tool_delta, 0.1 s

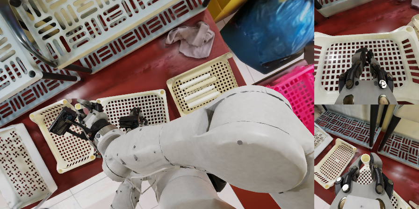R -252 531 -52, -69 48 53, 61 0 79, 21. L -86 696 -93, -8 54 84, 100 1 9, 0. Camera 733, 0 100 -10, 100 0 0

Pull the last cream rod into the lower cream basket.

R502500498500500500479 L490498501500497500500
